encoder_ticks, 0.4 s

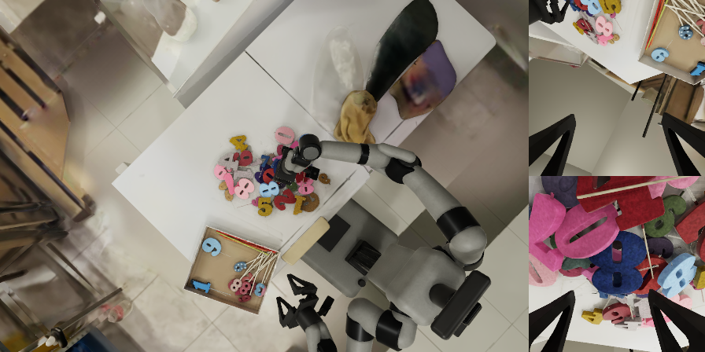R joints -54 14 -38 -72 -80 -77 -52, 535 -40 75, 23 7 -97, -38 93 -2, 78. L joints 43 67 114 -142 22 -41 -81, 303 257 326, 76 -12 -64, -27 83 -48, 89. Camera 517 95 1366, 3 -5 -100, -78 -63 0
1438,2210,1611,1229,1135,1171,1454,78,2541,2805,3351,430,2293,1577,1131,89

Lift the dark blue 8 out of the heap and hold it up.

1463,2191,1608,1243,1049,1192,1523,78,2534,2800,3157,486,2096,1463,1367,84
